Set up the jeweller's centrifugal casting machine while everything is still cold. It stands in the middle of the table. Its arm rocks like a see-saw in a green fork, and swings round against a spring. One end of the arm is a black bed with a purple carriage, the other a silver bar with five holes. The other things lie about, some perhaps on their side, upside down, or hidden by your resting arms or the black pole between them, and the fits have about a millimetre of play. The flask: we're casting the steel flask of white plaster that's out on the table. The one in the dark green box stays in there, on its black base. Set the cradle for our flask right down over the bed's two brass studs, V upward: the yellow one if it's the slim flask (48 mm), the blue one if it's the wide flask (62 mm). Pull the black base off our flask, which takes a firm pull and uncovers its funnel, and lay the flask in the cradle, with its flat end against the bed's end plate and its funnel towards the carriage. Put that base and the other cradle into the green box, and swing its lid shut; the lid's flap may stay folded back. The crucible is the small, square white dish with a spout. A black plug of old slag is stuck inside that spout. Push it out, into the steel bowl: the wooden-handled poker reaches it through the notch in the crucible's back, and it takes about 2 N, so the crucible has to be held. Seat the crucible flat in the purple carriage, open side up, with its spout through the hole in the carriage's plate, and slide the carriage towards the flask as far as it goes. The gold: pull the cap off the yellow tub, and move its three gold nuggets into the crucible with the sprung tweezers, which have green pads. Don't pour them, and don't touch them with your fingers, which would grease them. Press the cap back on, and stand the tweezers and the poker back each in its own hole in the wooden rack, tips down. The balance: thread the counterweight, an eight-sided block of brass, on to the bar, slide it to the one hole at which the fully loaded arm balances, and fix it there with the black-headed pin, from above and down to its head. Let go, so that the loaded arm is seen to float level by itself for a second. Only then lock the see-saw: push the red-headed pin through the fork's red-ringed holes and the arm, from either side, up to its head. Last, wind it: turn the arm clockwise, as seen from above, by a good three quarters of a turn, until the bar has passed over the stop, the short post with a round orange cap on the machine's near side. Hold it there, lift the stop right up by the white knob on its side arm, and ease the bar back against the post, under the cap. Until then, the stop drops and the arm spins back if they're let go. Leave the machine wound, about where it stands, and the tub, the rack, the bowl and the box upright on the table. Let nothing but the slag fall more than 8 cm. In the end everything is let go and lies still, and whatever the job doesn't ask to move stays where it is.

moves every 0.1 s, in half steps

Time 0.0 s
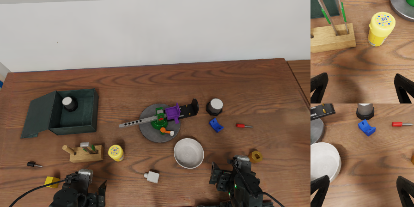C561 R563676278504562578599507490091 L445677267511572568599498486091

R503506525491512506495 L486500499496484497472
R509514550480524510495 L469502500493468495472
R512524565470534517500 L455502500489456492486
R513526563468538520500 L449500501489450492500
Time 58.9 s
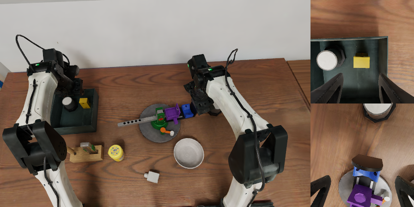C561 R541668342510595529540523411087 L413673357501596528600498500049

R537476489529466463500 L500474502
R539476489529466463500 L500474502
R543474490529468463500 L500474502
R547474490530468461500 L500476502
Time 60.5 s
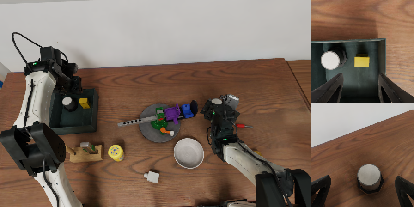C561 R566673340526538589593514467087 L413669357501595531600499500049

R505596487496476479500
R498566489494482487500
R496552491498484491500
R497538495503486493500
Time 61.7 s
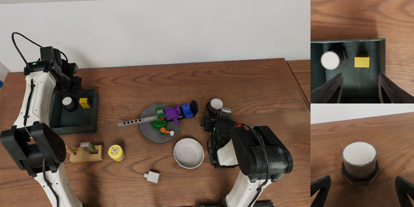C561 R570694339521533592597502477087 L413669357501595531600499500049

R495512495500492500500
R493506495500494502500
R495500495502494502500
R494500497502494502500
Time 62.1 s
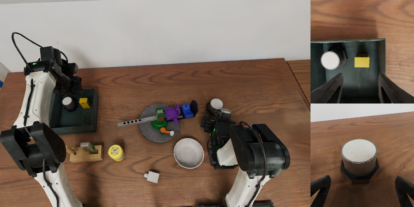C561 R570695339520533592598501478087 L413669357501595531600499500049

R494500497502494502500
R493500497502494502500
R494500497
R496502499
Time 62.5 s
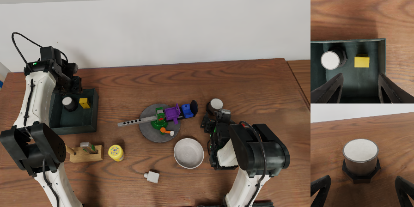C561 R570695338518533593598502480087 L413669357501595531600499500049

hold
hold
hold
hold
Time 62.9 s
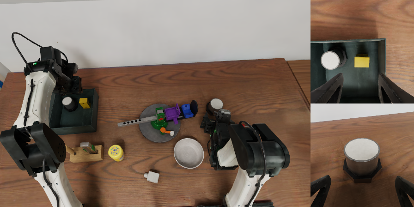C561 R569695338517533593598502481087 L413669357501595531600499500049

hold
R504504521
R507508540500504500500
R506504546
R505498548502504498494
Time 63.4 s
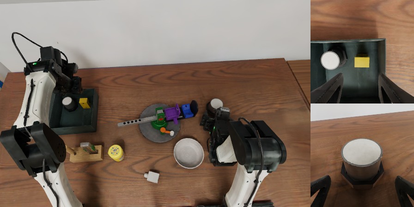C561 R570697342518533593598502480086 L413669357501595531600499500049

R504500542502502500494
R506502542
R506500536
R504500531
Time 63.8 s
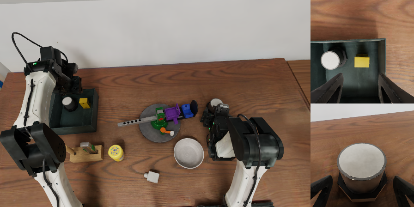C561 R571698347519533592598502479082 L413669357501595531600499500049

R503498529
R505500529
R505502527
R505502527
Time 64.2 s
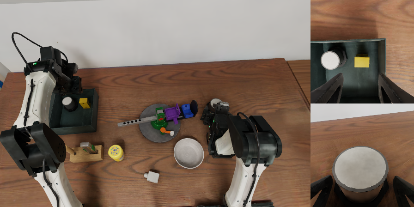C561 R572699350519533592598502479082 L413669357501595531600499500049

R502498523
R499496518
R499494514
R499494514
R499494514
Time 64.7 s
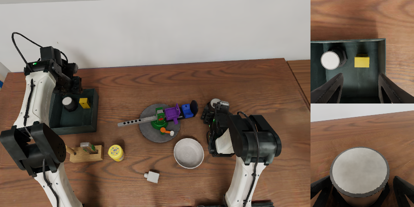C561 R572699351519533592598502479082 L413669357501595531600499500049

R499494514
R498494510
R499498506
hold
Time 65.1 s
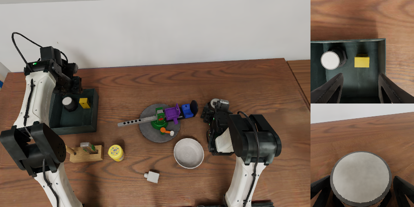C561 R572699352519533593598502479082 L413669357501595531600499500049

hold
hold
hold
R500502500500502498468
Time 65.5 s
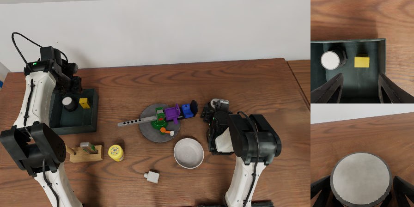C561 R572699352519533593598502479074 L413669357501595531600499500049

R500502500500502498468
R498500500500502498484
R502500500500502498488
R504500499500502498488
R502500498500502498488
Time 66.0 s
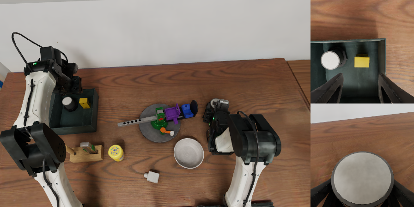C561 R572699352519533593598502479062 L413669357501595531600499500049

R502472500 L526494482504504489540
R502444498 L551488467508508477540
R502430498 L561484457507508473521
R488408500507498505490 L570456454514510468500
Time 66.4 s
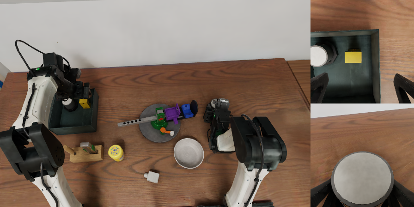C561 R572698351519540590598500479062 L418673353509595530600491499090

R475384503512494510490 L575442457521510465500
R466364508517492515490 L580444454521510465500
R455350512521490520490 L583450450519512463500
R448350515522488524490 L585458449517512463500
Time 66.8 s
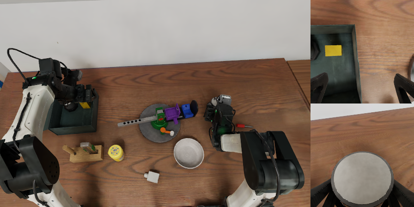C561 R569689348516547587598502481062 L426667348524589539597476495090

R445346520523488527490 L587460449515514462500
R458362529528490524490 L568466462511510472500
R454358528528490526490 L571462460512512470500
R449360521520490526490 L578462452514512466500
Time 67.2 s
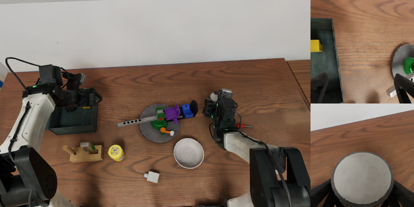C561 R564679348510550586598509483062 L435665343538582542592463490090

R444360516519488528490 L581462448514512466500
R455366524528492524490 L562464461511510474500
R453366524526492525490 L567464458511510472500
R444376514515490529490 L575466449514512466500
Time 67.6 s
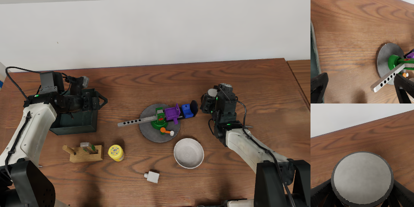C561 R559672348504553585598516485062 L443662338549574546587453484090

R441378511515490529490 L578466441513512466500
R428368515515490537490 L584472453513512466500
R416368513511490541490 L588482466512512468500
R407382509504492545490 L569492468504510476500
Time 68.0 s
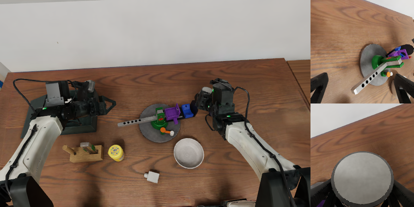C561 R550666347495561579595526486062 L454659335560563550579443477090

R399392506501492549490 L544496470497508483500
R397404505496492552490 L523488476500504490500
R397418505492494553490 L516486481503504494500
R395432505486494552490 L516486481503506494500
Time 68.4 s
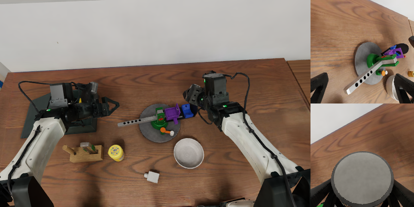C561 R537660346481567571589542484062 L456660334563561548576439478090

R394444500482492554490 L516486481503506496500
R392444498482492554490 L513488484503506496500
R391440498482492554490 L510494488
R389438497479492555490 L503502493
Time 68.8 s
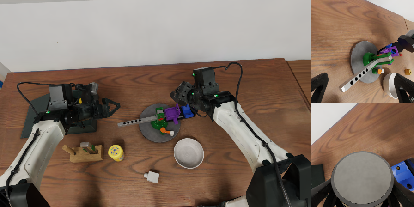C561 R524660345466574559580555477062 L458658332565559548575438475090

R387438495479492555490 L503504496
R390440492478492555490
R388442487476490554490
R387440485473490556490
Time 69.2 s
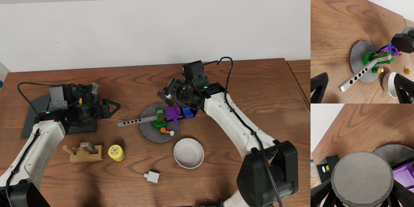C561 R510659345451574546569565468062 L458658332565559547574438475090

R387440485471490556490
R386438481471488556490
R386436479471488556490
R387438475469486555490
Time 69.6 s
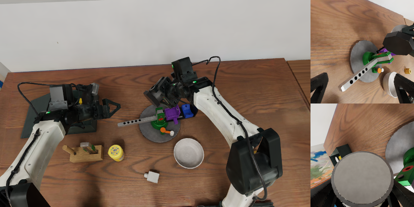C561 R498659344438571535558571459062 L458658332565559547574438475090

R389440475467486555490
R389450475464486552490
R391458475462486550490
R397468475461486546490
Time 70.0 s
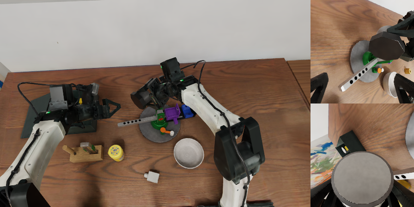C561 R483662343425564518546570445062 L458658332565559547574438475090

R409470473464488540490
R421466475469488535490
R443448479480490529490
R450442483487490528490
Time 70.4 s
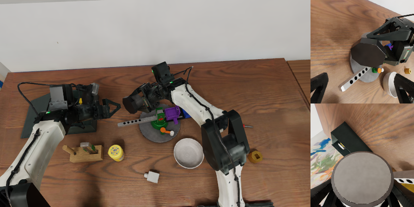C561 R475668342421560508541563434062 L458658332565559547574438475090

R452440485489490528490
R452446485489488526490
R453450481487488524490
R457450482489488524490
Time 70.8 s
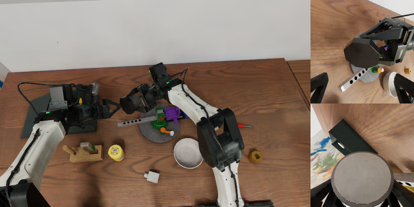C561 R472670342419558504539560430062 L458658332565559547574438475090

R459444482491488525490
R461442482491488525490
R460442484494488523490
R461440482494488523490
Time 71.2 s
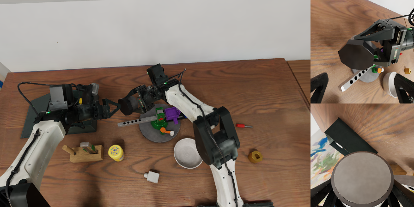C561 R470672342418557501539557427062 L458658332565559547574438475090

R466438484496488524490
R470434484498488522490
R474432485500490522490
R474430485502490521490
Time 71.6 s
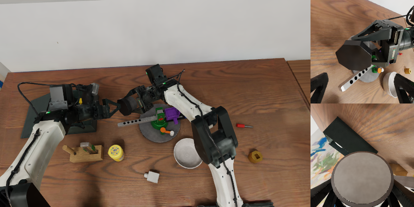C561 R469673342417556500538556427062 L458658332565559547574438475090

R476432485500490520490
R477434483500490520490
R478436486503490519490
R484444487501492516490
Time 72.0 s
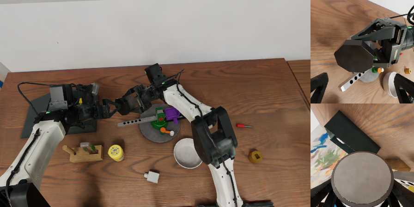C561 R467670341415553497538557427062 L458658332565559547574438475090

R490454490502494513490
R495462495504496509490
R498468498505498505490
R500472500506500503490
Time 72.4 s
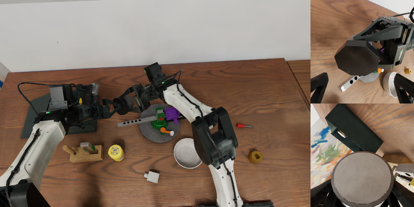C561 R466666340413549496537558427062 L458658332565559547574438475090

R500480500
R502492502
R502504502
R502510500
